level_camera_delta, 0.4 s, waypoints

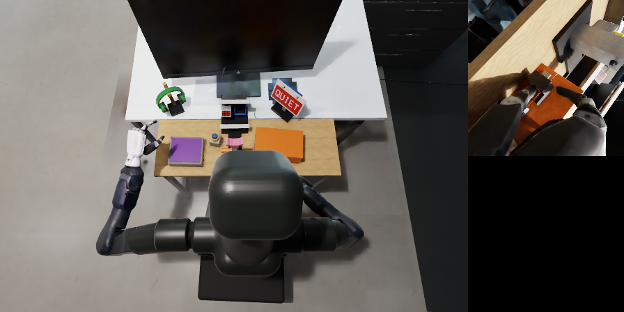R 106 1092 343, -43 61 66, -64 -73 25, 28, tips 16 93 171, 17 138 186, 0 92 117, -19 97 119, -36 103 117. L -304 893 403, 69 28 67, -25 -77 58, 58, tips -5 84 166, -4 156 177, 10 97 113, 24 100 112, 41 104 109. Camera 1138, -1 95 31, 100 1 0

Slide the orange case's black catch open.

R519477475502503504505t500501500i500499500 L500500500500500500503i500500500l500500500
